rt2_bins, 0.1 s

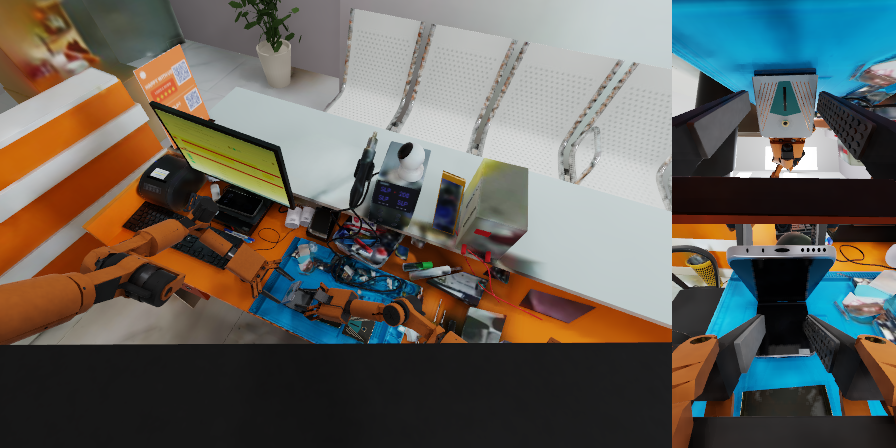R 366 98 26, 34 71 -62, 90 -43 0, 45. L 385 150 42, -38 -76 -53, 89 -45 1, 70. Base. Camera 58 0 896, 56 0 -83, 0 -100 0

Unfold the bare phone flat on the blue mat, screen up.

0 127 127 129 127 128 128 92 134 129 137 129 118 116 0 128 128 128
